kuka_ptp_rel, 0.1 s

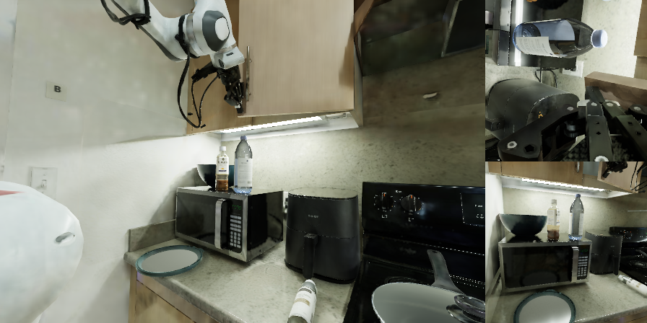R joints 4 -20 -2 -108 2 134 93, 607 31 609, 72 6 -69, 69 -4 72, 0. Camera -40 -298 377, 90 43 5, 43 -90 2

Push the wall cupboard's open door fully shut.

PTP_REL {A1 -0.05, A2 2.14, A3 0.20, A4 2.16, A5 -0.45, A6 0.06, A7 0.69}
